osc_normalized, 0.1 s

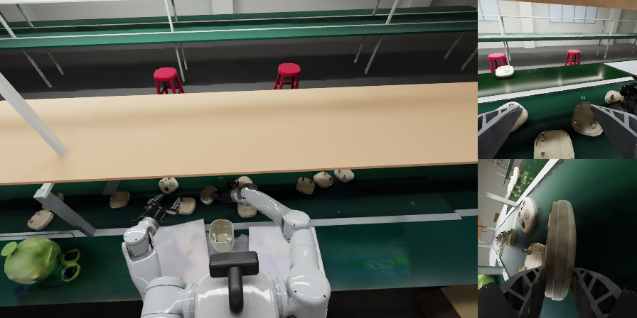R 560 121 56, 30 82 -49, 12 -54 -83, 24. L 458 301 240, 92 -28 -29, -29 -96 2, 79. Camera -105 -14 1142, 66 -2 -75, -5 -100 -2

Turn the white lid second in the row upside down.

[0.005, 0.000, -0.013, 0.007, 0.011, -0.011, 0.82, 0.000, 0.000, 0.000, 0.000, 0.000, 0.000, -1.00]
